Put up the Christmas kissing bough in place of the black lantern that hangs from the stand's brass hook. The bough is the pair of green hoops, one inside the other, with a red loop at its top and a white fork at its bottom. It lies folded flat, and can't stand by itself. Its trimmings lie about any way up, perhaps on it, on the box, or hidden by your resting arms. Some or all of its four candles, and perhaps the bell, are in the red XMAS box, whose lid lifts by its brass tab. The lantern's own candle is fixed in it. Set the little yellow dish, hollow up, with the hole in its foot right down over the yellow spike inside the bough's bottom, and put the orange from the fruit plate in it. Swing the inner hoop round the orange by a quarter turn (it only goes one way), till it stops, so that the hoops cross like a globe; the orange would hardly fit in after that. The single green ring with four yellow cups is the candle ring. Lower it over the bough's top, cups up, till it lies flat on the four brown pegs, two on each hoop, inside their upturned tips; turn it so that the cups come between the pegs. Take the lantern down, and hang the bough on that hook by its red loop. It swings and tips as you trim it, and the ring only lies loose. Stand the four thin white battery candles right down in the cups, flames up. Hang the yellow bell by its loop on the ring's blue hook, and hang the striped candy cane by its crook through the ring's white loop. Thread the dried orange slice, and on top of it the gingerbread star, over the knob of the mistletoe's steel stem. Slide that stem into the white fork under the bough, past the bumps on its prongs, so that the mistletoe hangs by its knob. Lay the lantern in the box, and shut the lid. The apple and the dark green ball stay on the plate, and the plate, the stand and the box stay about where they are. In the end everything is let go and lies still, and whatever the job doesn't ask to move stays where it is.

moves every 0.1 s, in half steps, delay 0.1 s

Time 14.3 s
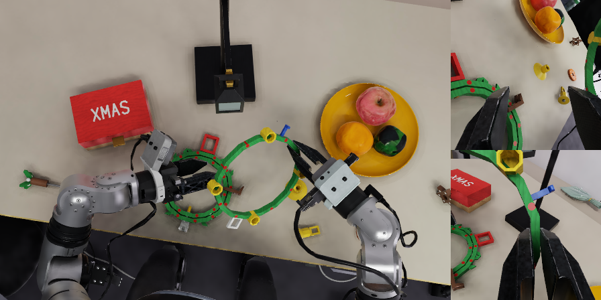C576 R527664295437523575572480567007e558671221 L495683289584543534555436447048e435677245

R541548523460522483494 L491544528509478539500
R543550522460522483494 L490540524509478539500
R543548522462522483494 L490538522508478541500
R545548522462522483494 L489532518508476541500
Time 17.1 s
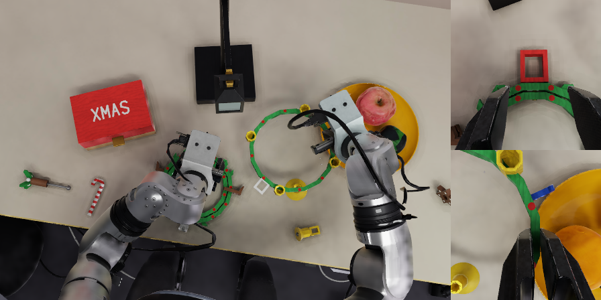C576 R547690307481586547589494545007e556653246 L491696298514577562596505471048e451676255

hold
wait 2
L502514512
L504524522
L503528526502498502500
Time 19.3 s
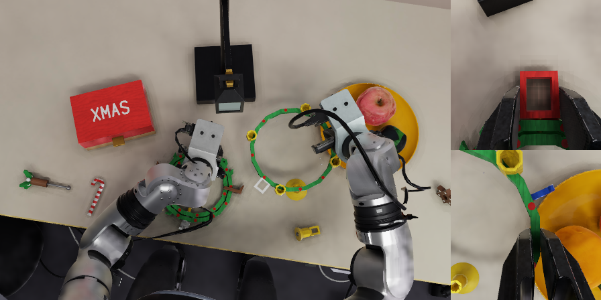C576 R547689307481586548589494545007e556652246 L492705305513577563596506472030e451675256

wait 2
L499494494500510500490
L498486488500518500490
L498486480500532498490
L499494472498540498490
L498498468498546498490
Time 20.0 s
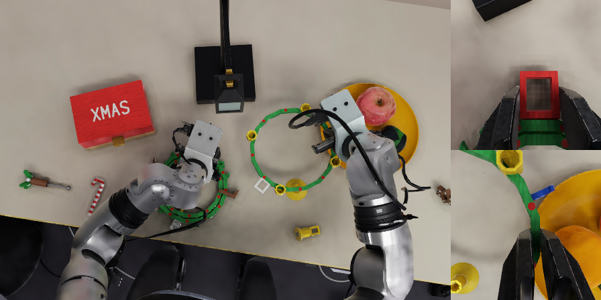C576 R547689307481586548589494545007e556652246 L491703304522576561591507459030e446674257

L501498463496548499490
L498498466498546500490
L498500466498546500490
R471510506496500501494 L498502468498546500490
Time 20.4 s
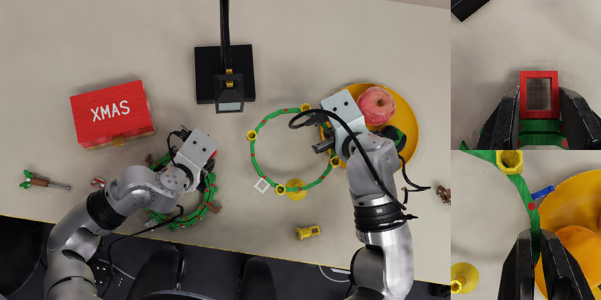C576 R547689307481586548589494545007e555653247 L491703298539577551576505435030e438670257

R443518513 L496502468498544500490
R451518509 L496502480500528500490
R453518511494502499494 L497498482502528498490
R450516514494502499494 L498498480502532498490
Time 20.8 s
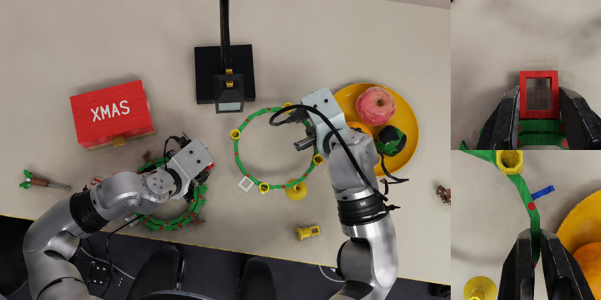C576 R539692310481587546589495546007e550654250 L490703293549577540560504420030e432666257

R451516511 L493498487502526500490
R474528505 L499498484502528498490
R481534506 L497498484500530498490
R478532504 L494498489502526500490
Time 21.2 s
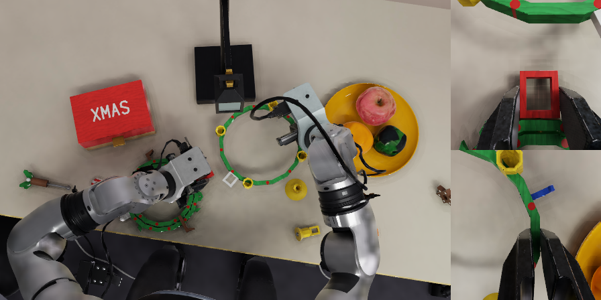C576 R531696311480588544589497546007e546656252 L489704290555577531544504410030e429662256

R490530502 L499502492502520500490
R496528501 L497506494502514500490
R496528501 L496506499502510500490
R494524501 L494504503502508500490
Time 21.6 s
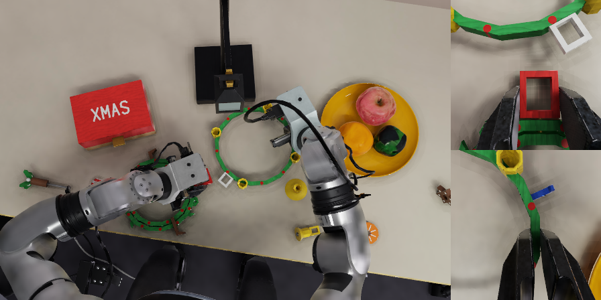C576 R531701312481588544589497545007e544658252 L489705287559577524533504406030e427660256

R494516499e498498500 L493502505
R496514499 L493502505
R489518496 L493502505
R492518500 L493502505
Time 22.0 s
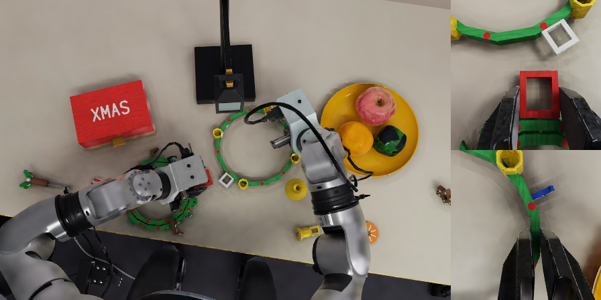C576 R531703312482588544589496545007e544659252 L489705287560576523531504405030e426660256

R491520498 L493500505
R491516496 L493500505
R491510496 L493502505
R491506496 L495500505
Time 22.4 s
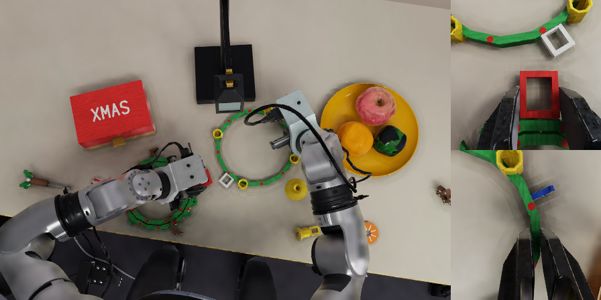C576 R531704312481588544589496545007e544659252 L489705287560577523531504405030e426659256

R491506496 L496500503
R491506498
R491506498
R493504497
